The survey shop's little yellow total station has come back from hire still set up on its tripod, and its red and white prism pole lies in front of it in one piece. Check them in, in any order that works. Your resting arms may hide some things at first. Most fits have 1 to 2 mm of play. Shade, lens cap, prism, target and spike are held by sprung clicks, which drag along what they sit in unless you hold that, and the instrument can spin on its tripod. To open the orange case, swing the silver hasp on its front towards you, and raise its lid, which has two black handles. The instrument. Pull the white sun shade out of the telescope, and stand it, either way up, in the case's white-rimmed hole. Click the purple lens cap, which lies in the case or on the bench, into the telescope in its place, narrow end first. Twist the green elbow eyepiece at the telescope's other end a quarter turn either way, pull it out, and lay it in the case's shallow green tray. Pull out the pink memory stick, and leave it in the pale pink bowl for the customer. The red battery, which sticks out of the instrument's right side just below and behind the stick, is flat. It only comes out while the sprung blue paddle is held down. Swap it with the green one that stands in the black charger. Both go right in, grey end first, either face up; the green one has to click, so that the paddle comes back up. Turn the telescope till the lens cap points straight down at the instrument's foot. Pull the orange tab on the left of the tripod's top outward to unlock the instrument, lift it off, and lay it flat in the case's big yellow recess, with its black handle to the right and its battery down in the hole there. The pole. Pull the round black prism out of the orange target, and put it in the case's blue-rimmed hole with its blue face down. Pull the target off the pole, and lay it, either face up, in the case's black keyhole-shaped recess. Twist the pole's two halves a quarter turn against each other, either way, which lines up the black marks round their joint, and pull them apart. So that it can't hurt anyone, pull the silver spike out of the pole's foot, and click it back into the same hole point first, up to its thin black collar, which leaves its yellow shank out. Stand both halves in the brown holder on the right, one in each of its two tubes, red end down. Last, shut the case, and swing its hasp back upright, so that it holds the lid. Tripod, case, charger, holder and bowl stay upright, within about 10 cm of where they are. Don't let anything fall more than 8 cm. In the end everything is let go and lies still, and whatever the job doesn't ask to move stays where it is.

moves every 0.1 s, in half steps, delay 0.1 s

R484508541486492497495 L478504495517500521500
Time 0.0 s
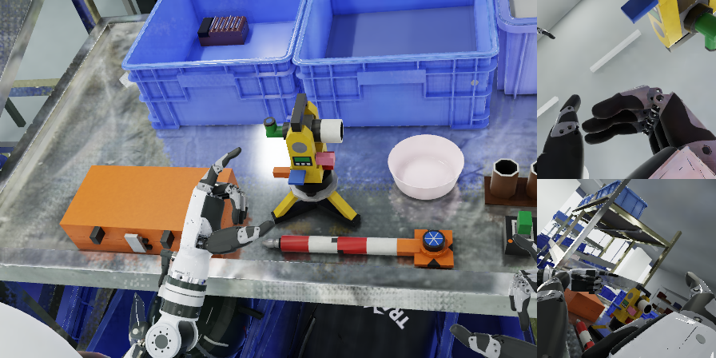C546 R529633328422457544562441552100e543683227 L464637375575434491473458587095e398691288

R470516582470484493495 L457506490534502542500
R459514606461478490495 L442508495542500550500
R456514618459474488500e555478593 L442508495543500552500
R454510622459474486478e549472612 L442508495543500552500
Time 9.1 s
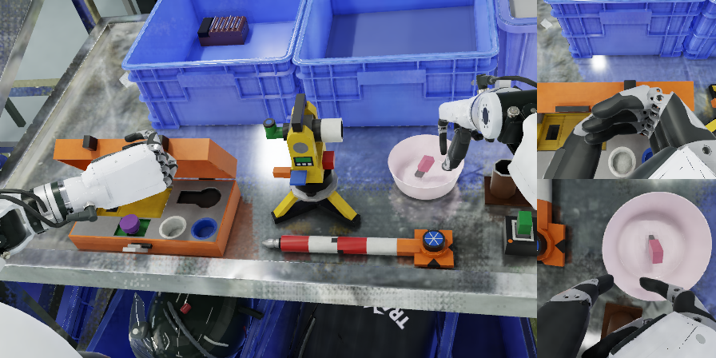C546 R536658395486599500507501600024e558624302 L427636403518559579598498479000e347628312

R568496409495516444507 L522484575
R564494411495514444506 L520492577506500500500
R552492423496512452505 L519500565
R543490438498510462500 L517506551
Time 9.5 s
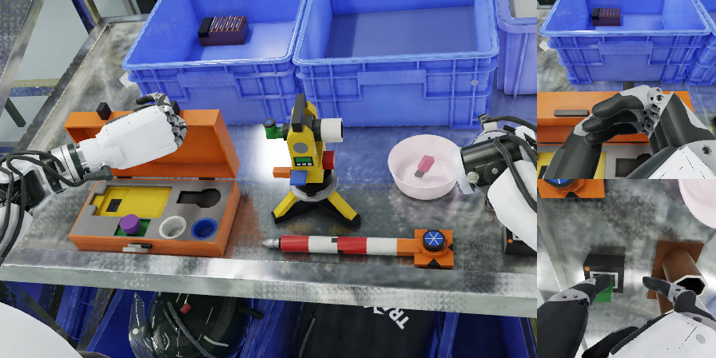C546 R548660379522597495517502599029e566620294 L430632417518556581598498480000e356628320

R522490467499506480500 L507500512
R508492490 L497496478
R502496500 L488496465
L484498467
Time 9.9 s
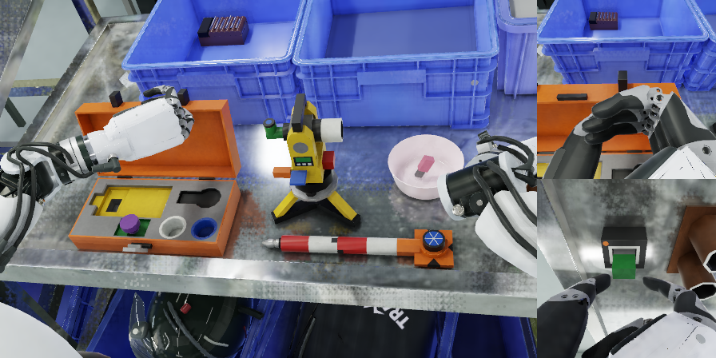C546 R553659371538592492522500598029e567617291 L432632419518555582598498479000e360627323

L489500483
L492502496
L496506500
L496506500
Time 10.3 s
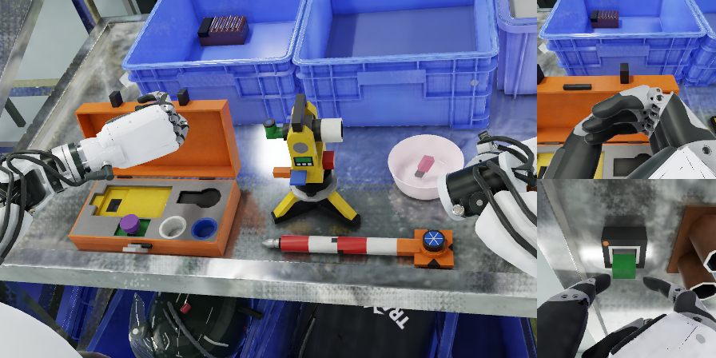C546 R553659371538592492522500598029e567617291 L431631416518555582598499479000e356627320

L496504500
hold
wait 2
R504516498
R510534496
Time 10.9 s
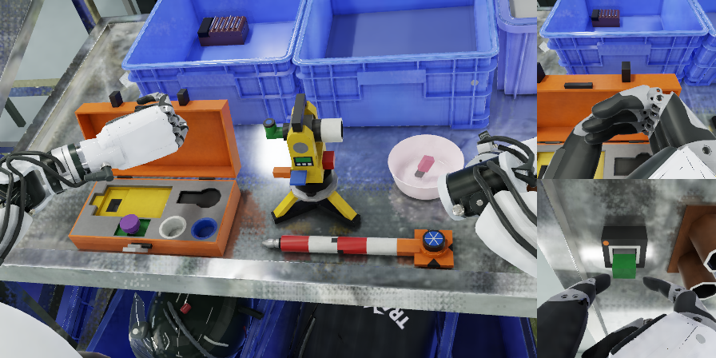C546 R553659371538592492522500598029e567617291 L431632416518555582598499479000e356627320

R512540493
R510534494
R506518496
R502508498
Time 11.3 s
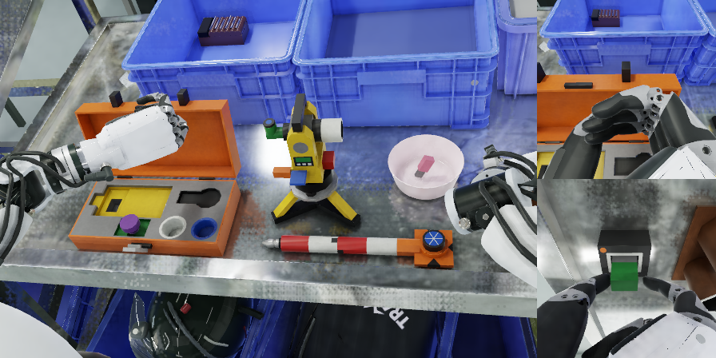C546 R555665370538592492522500597029e569620290 L431632416518555581598499479000e356627320

R500502500500498500467
R498502500500498500467
R498502500500498500483
R498502500500498500483
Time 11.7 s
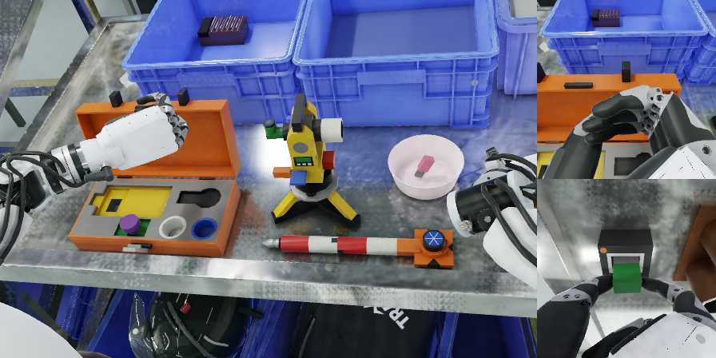C546 R556665370538592492522500598023e569620290 L431632416518555581598499479000e356627320

R498502500500500500483
R498490500
R498480500
R498470502
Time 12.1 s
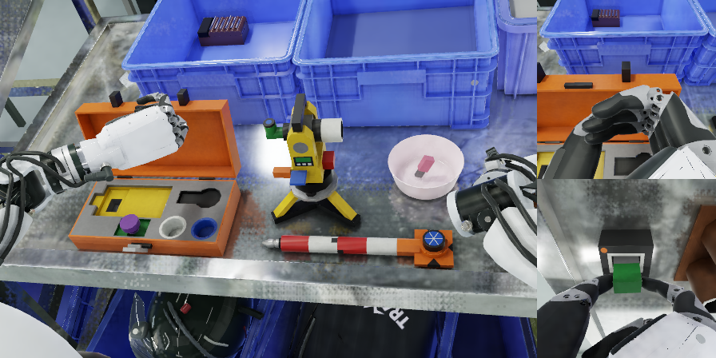C546 R556664370538592492522500598023e569620289 L431632416518555581598499479000e356627320

R498468502
R500466502
R500466502
R500478502
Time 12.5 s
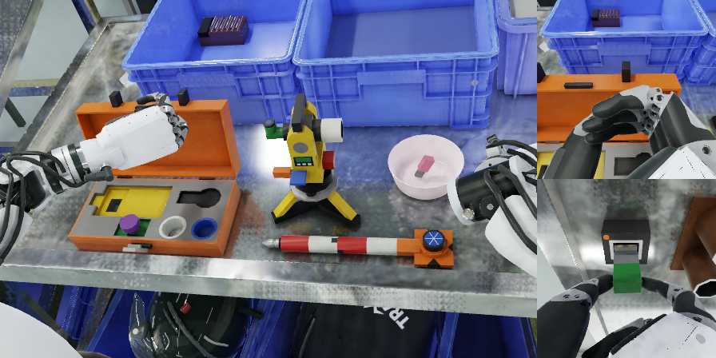C546 R556659370538592492522500598023e569618290 L431632416518555581598499479000e356627320

R500490502
R474478509500490500490
R449460519500480500490
R425486530502470500490
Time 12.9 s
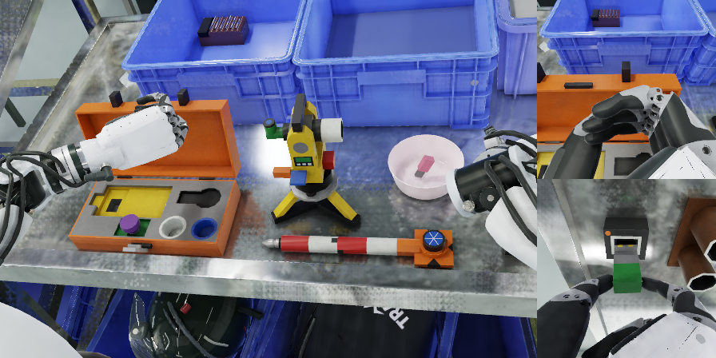C546 R553655371538592493517500598023e568617290 L431632416518555581598499479000e356627320

R413524532502466500490
R439554519498478500490
R470564507498490500490
R492542500
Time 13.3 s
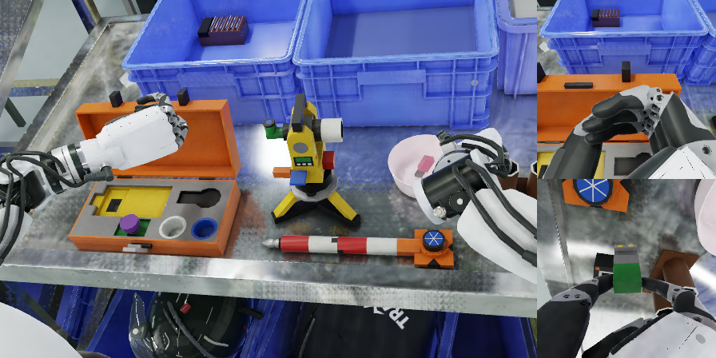C546 R541659376539592501501499600023e565619294 L431632416518555581598499479000e356627320

R496518498
hold
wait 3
R498502500 L485514489482486491500
R500504500502500502490 L473528477461472482500
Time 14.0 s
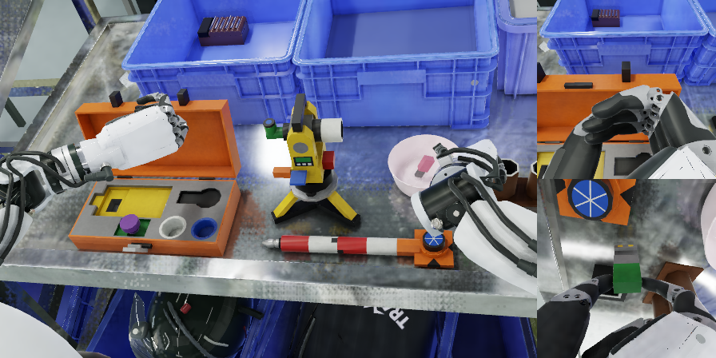C546 R540663376539592501500500600023e565621295 L430632415517557580598497482000e355628320

R500512500 L466532470453468478500
R502520498 L468530469451468478500
R502520498 L469530471451468478514
R502518498 L469530471453468478508
